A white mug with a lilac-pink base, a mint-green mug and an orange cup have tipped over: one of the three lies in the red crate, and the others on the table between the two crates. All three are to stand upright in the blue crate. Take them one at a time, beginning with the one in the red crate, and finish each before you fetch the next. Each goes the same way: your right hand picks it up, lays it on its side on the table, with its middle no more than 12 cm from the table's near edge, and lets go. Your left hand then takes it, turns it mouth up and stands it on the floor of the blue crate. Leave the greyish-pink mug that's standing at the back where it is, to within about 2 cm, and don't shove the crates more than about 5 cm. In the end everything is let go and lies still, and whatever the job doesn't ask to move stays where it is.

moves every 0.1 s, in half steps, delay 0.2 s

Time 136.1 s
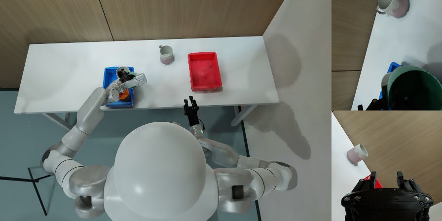C569 R527744359481495598450586495037e609723265 L445740396518565574542563435006e390718284

L380482537461478482495
L382504538462478484495
L415546526462480484495
L448570516465480483495
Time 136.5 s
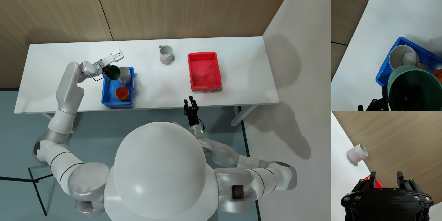C569 R527744359481495598450586495037e609723265 L421737403517581556559537428006e389706293

L480578506465482483495
L491568502466484485495e539470549
L502548502476490489495e529470536
L496534501485492495495
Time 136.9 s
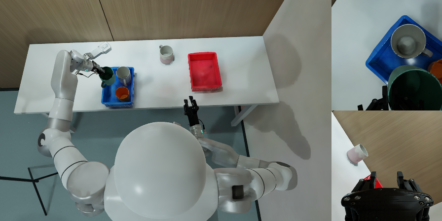C569 R527744359481495598450586495037e609723265 L415751405522591536571510430006e395701301

L500518500492496498495
L502506498
hold
hold
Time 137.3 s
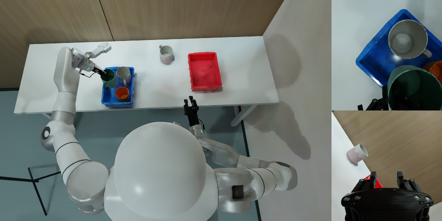C569 R527744359481495598450586495037e609723265 L415755405523592531574504432006e398698306

hold
L500516498
L501532496
L505556495498502500495
L505570497
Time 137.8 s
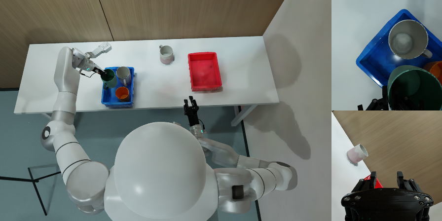C569 R527744359481495598450586495037e609723265 L415758405522592531574505432006e399700306

L503574496
L503570496
L503556496e511508504
L505542497e509502506
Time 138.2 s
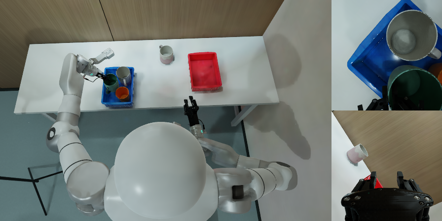C569 R527744359481495598450586495037e609723265 L415771405523593530573505432006e401703306

L496526497
L500516500
L500510498
L500506498
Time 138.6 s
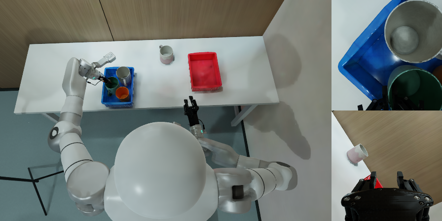C569 R527744359481495598450586495037e609723265 L415777405523593530573504432006e403704306

L500506498
L500506498
L500506498
L500506498
L500506498
L500506498
L500506498498500500519
L500504498498500500519
L501502496498500500515
L500498498
